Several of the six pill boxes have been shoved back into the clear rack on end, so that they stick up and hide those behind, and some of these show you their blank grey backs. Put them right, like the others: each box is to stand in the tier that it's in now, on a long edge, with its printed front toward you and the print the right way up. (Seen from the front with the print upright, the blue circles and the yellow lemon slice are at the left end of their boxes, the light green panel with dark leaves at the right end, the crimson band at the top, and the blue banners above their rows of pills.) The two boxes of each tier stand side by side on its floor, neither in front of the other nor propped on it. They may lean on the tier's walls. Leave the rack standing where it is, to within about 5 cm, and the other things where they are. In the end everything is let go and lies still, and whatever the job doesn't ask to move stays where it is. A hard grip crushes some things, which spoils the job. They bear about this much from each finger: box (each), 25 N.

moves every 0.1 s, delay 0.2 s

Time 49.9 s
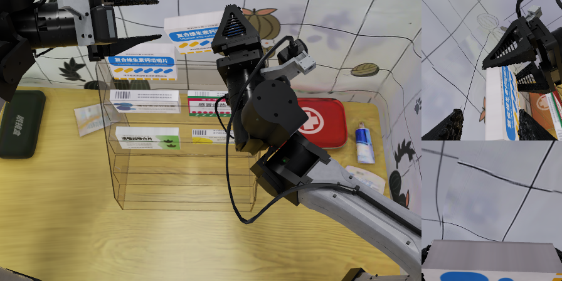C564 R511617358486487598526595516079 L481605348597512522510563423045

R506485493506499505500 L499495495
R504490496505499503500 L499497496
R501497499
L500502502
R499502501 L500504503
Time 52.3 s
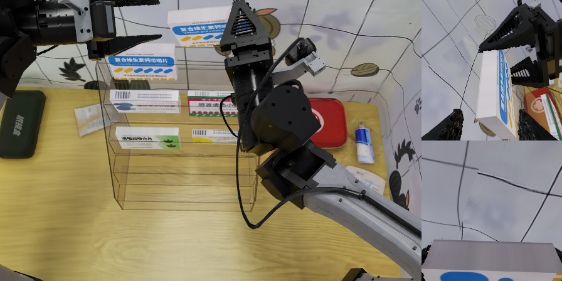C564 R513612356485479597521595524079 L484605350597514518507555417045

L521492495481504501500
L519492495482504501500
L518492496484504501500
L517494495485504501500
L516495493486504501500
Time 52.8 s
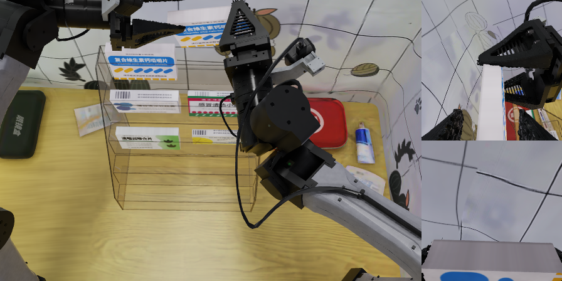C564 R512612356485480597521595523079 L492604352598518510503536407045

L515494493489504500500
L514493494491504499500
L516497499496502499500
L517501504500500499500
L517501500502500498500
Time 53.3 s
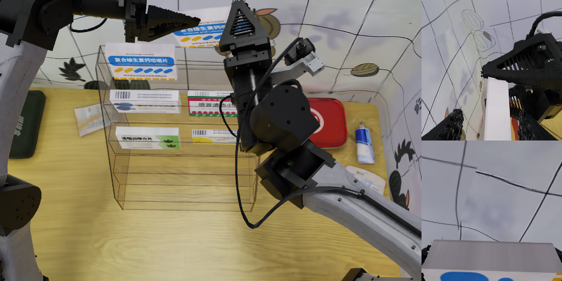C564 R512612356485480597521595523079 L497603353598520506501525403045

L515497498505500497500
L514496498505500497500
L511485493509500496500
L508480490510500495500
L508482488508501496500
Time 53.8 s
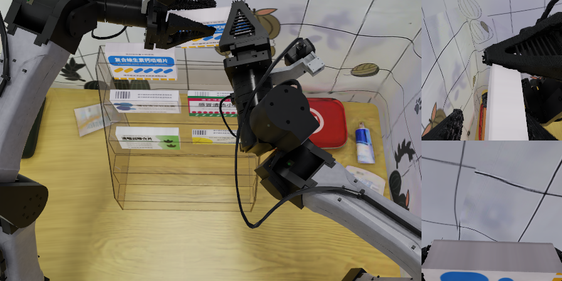C564 R513613356485480597522595522079 L502611356597523505500519402045

R499498499 L505482489507502496495
R499498499 L502481491507502496495
R499498499 L500481492507502496492
R499498499 L500481493507502496492
R499498499 L500480493507502496492
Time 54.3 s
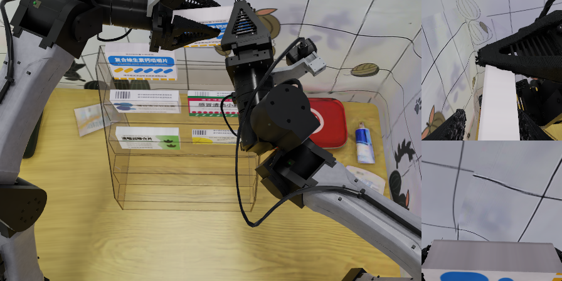C564 R514613357486481597522595522079 L503612355597523504500519402039

R498498498 L500480493507502496492
R498498498 L500480493507502496492
R497498498 L500481492507502496492
R498498498 L501482493506502496492
R498499498 L501483493506502496492
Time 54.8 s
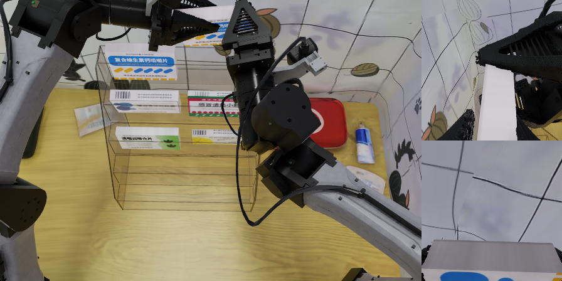C564 R514613357487480597522595522079 L503611355597522505500520402027

R498499498 L501484493506502496492
R497500499 L501486494505501497492
R497500499 L501487494505501497492
R496500498 L501487495505500497493
R496501498 L501487496505500498494
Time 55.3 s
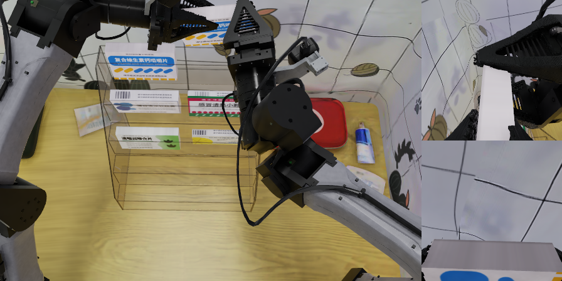C564 R514612357487480597521595523079 L503610354598521503499520402020

R496501498 L501488497505499498495
R496501499 L501488498505499498495
R496502499 L501489498504499498506
R496502499 L501489498504499498500
R497502497499499500515 L501489498504499498500
R498503496499500500515 L501490498504499498500
R502506488498502499510 L499494498
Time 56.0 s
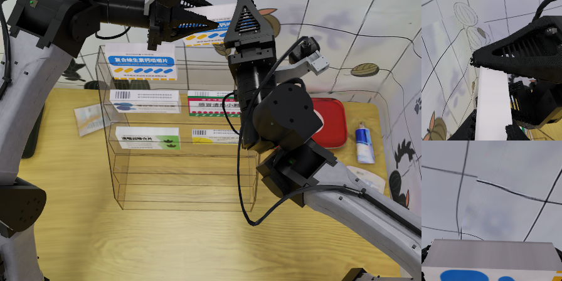C564 R514611357487479597521595524084 L504609354598520503498523403019

R510508483498505499500 L496501500
R512515475497505496500 L496504501497499501500
R516520472496506495500 L497507503497499502500
R520524478493505487500 L500520503501496507500
R523525486491504480500 L504531503506493513500
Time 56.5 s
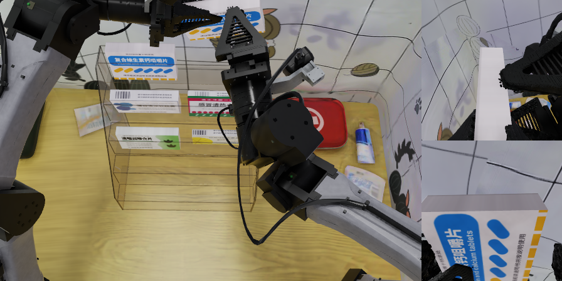C564 R511612348481479596521595525093 L504605353599517504499528404018

R529518492491504477500 L506541502510491517500
R531515495491503476500 L509549501511492519500
R531512500493504480500 L509548500508495518500
R530508503495505484500 L508543501506497515500
R521506503497504489500 L504534502503498511500
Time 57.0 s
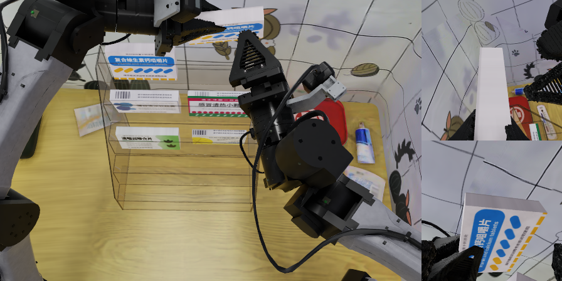C564 R519614342477488597538590520093 L506612352595528515503541409018

R515504502498504493500 L502528501500499509500
R511502501499504496500 L501520500499500506500
R512501501499504498500 L500516498498501505500
R512499501499504499500 L501515497497502504500
R513499501500505499500 L501515497497502504500
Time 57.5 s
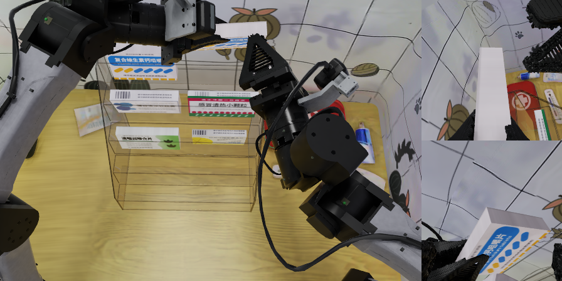C564 R521616343476492597545587518093 L507616353592533520503545411018

R512497501500504499500 L501514497497502504500
R509497501500504500500 L501512498497501503500
R506499501500503500500 L502510499497501502500
R504499501 L502507501
R503499501 L501505502
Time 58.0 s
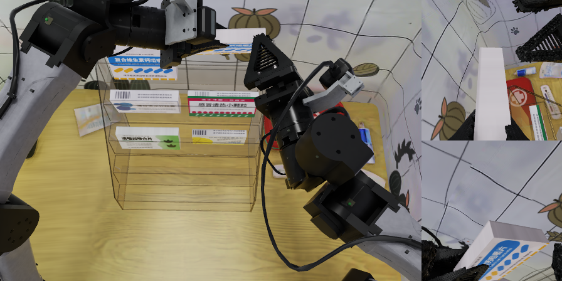C564 R523616343477493597547587517093 L507619352592536518500544410018

R502499501 L501505502
L502504502
L502503502
L502503502
L502503502
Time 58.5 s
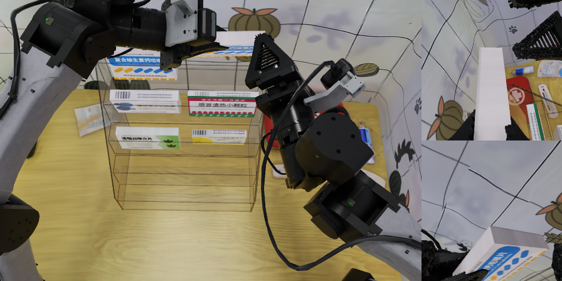C564 R524616343479493598547587516093 L507619352592536517500543410018

L502503502
L502503502
L502503502
L501502502
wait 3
L500498500
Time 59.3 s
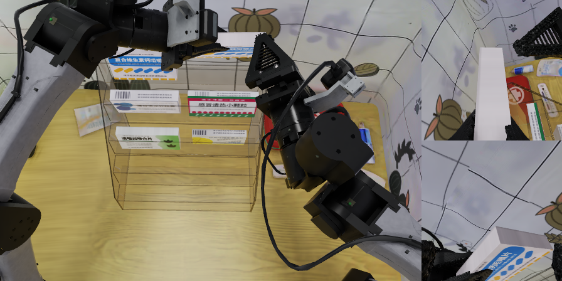C564 R524616343479493598547587516093 L507621352591537517500542409018

L500498500
L501499500499502500500
L501500500497503500500
L501500500496503500500
L498499499496503501500
L496497497496502501500
L496495497497502501500
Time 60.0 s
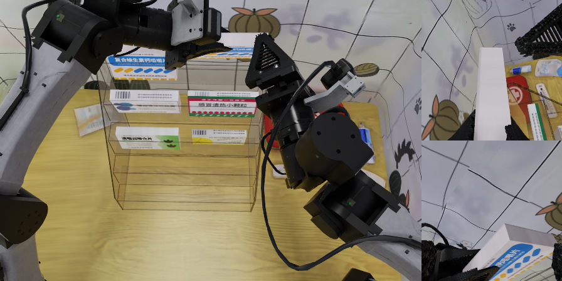C564 R524616343479493598547587516093 L509623354591538514498539408018

L495498498496502501500
L495499499496502501500
L494502500495501501500
L493504501494501502500
L493507504491499502500
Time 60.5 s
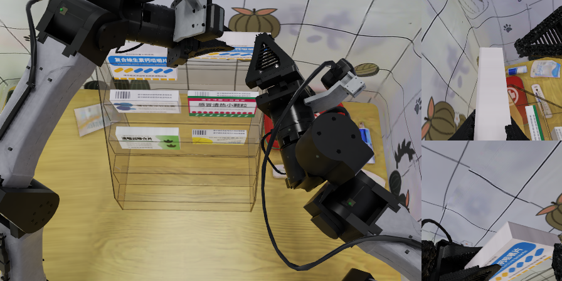C564 R524616343479493598547587516093 L510623354591540511496536407018

L494511506488498502500
L495517505487498502500
L496518506487499502500
L496520507488499502500
L497524510489499502500
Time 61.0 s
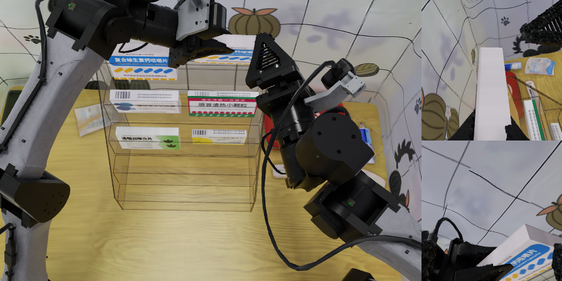C564 R524615343479493598547587517093 L510628357590543508496528404018

L496515503493499502500
L495507498497499503500
L494502497498499502500
L494498497
L494498497
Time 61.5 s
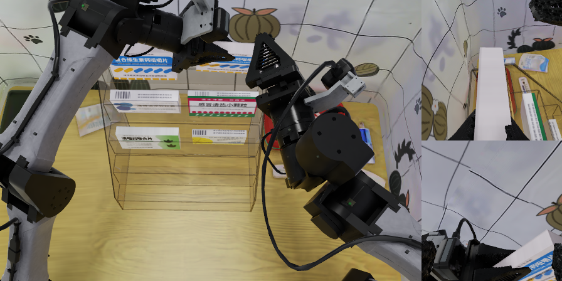C564 R524615343479493598547587517093 L511634358589545505495521402018

L494498497
L494498497
L494498497
L494498497
L495497498
L495496499
L496495499
L496495499
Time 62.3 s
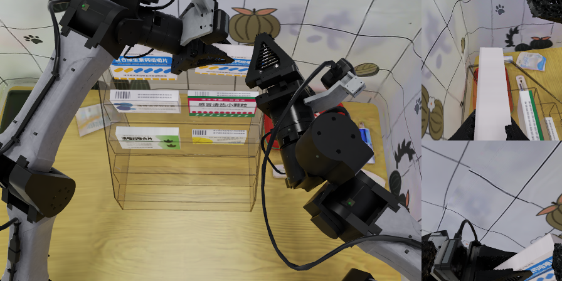C564 R524616343479493598547587516093 L510635357588546504495519402018

L497494499
L498495499
L499496500
L499496500
L500497501
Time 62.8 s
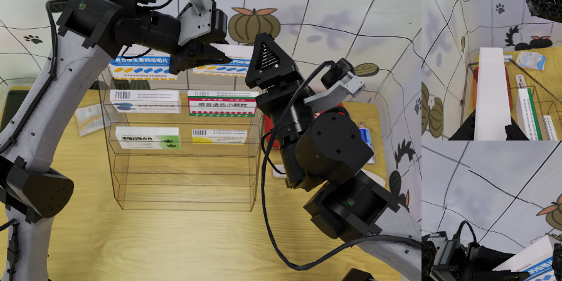C564 R524616343479493598547587516093 L509635357588547505495519402018

L500498501
hold
hold
R502504500499499500500 L499498500501500500514
R504508500498498499500 L498497499501500500508
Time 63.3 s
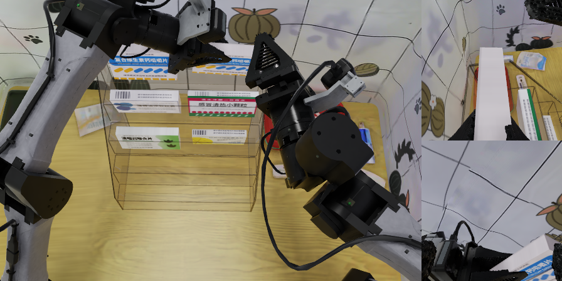C564 R524616343479493598547587516093 L509634357588547505496519402018

R509509501497498500500 L494488498505500499500
R511511500497497500500 L491479497509500498500
R513511498496496500500 L487466492513500497500
R514514497496495499500 L485458489516500496500
R514518497495495498500 L483466483513502496500
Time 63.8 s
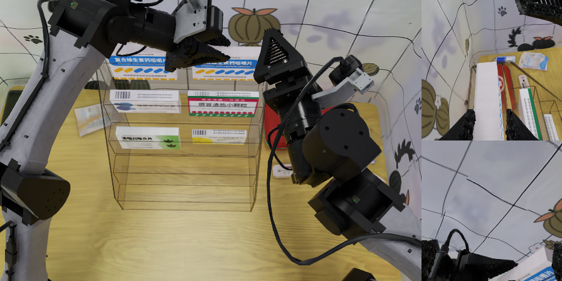C564 R528614344481491598546587517093 L507629356589545508496525403027

R513521497494495498500 L481477478508504496500
R512522497494495498500 L478492476504504498500
R511521497494496498500 L479499477502504498500
R511519497495496497500 L480504477500504498500
R510518497495497497500 L480505476499504498500
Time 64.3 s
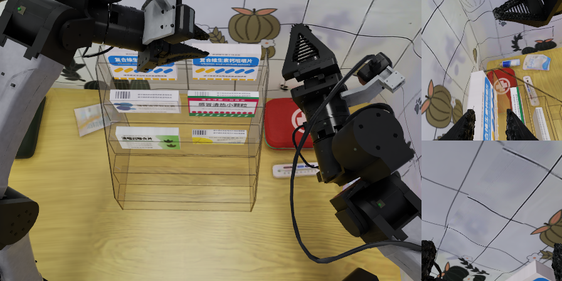C564 R537612344481489598545587518093 L497620347589543513497534406027

R509517498495497498500 L483506480499503498500
R507517498495498498500 L486507484498502498500
R502518499495497498500 L495506491499503498500
R498519499495497498500 L501504497499503498500
R496519499495497498500 L505503500500504498500
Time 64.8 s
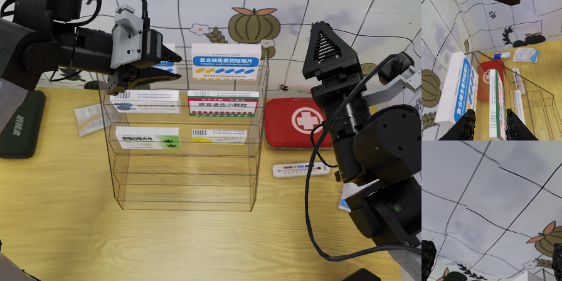C564 R543610344482488598546587519093 L487622339589545513499531405027

R497520499494497498500 L505503501499504498500
R497520499494497499500 L506503501499504498500
R497519499494497499500 L506503501499504498500
R498517499495498499500 L505504501499503498500
R498512499497499499500 L505504503499502498500
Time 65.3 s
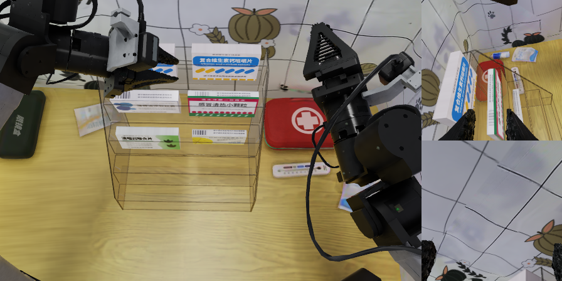C564 R542612343481490598546587518093 L488621339589544512497532405027

R499506500 L504506503
L503505503
L502505503
L501504502
R500498499 L501503501
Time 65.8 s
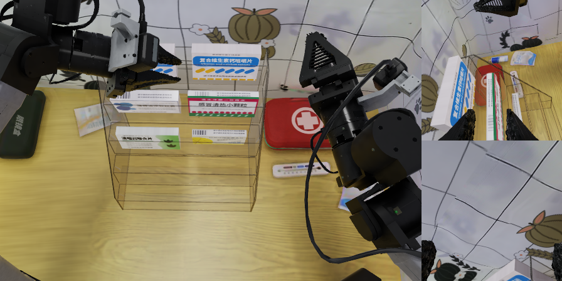C564 R542616343480494598547587516093 L489622339590542510496533406027

L500502501
hold
hold
hold
hold
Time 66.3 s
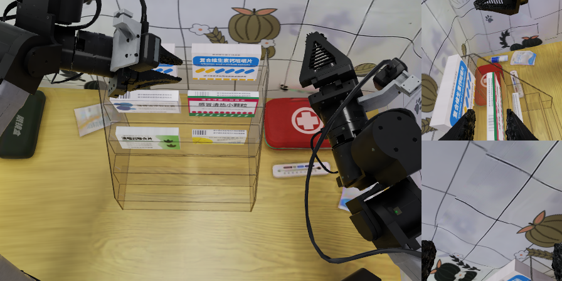C564 R542616343480494598547587516093 L489623339590542510496532405027

hold
hold
hold
hold
hold
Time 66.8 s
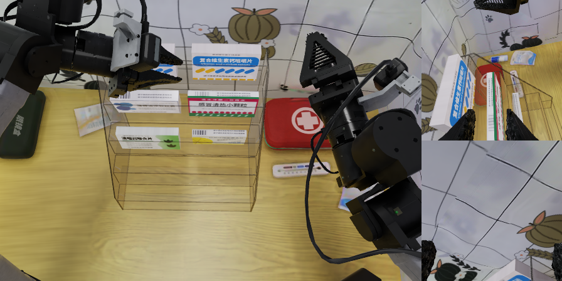C564 R542616343480493598547587516093 L489623339590542510496532405027

hold
hold
hold
hold
hold
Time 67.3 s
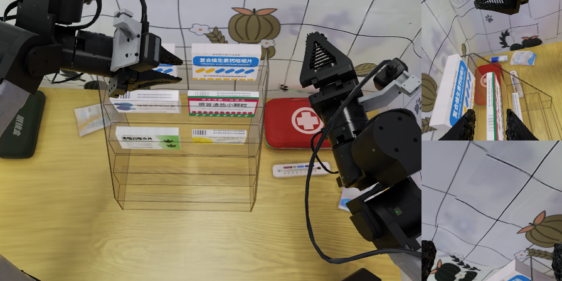C564 R542616343480493598547587516093 L489623339590542510496532405027

hold
hold
hold
hold
hold
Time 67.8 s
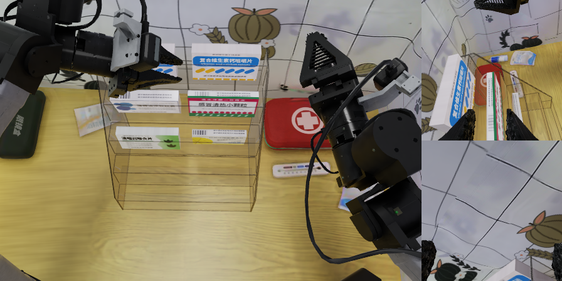C564 R542616343480493598547587516093 L489623339590542510496532405027

done
